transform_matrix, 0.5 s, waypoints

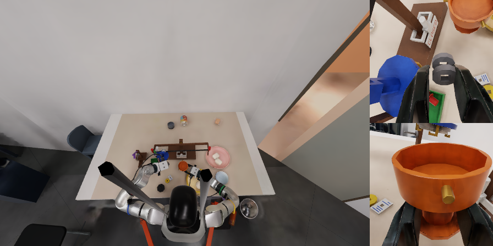R 304 18 114, 43 90 -8, 88 -40 26, 32. L 286 127 192, 54 -54 -65, -84 -33 -42, 21. Camera -71 -6 1077, 63 2 -78, 3 -100 0
right matrix: -0.202 0.880 0.430 0.304 0.185 -0.396 0.899 0.018 0.962 0.261 -0.083 0.114; gripper: 0.032
left matrix: -0.016 -0.843 0.538 0.286 -0.773 -0.330 -0.541 0.127 0.634 -0.424 -0.647 0.192; gripper: 0.021

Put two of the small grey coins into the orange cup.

right matrix: -0.201 0.880 0.431 0.304 0.186 -0.397 0.899 0.018 0.962 0.261 -0.083 0.114; gripper: 0.000
left matrix: -0.146 -0.956 0.253 0.283 -0.873 0.004 -0.488 0.053 0.466 -0.292 -0.835 0.192; gripper: 0.000
